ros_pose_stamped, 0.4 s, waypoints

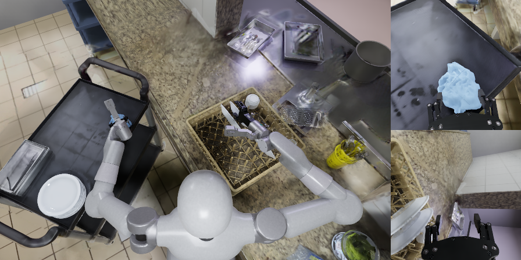R 536 -170 343, 85 42 -32, 36 -1 93, 62. L 607 466 126, 62 37 -69, 52 -86 0, 70. Camera -91 37 1308, 47 -1 -88, -2 -100 0
right_pose: {position: {x: 0.5356, y: -0.1703, z: 0.3434}, orientation: {x: 0.487, y: 0.652, z: 0.517, w: 0.265}}
right_gripper: {position: 0.0624}
left_pose: {position: {x: 0.6072, y: 0.4660, z: 0.1263}, orientation: {x: -0.886, y: -0.247, z: -0.377, w: 0.106}}
left_gripper: {position: 0.0702}

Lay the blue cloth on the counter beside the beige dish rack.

right_pose: {position: {x: 0.5356, y: -0.1701, z: 0.3435}, orientation: {x: 0.487, y: 0.652, z: 0.517, w: 0.265}}
right_gripper: {position: 0.0630}
left_pose: {position: {x: 0.6248, y: 0.4762, z: 0.0865}, orientation: {x: -0.890, y: -0.247, z: -0.369, w: 0.105}}
left_gripper: {position: 0.0706}
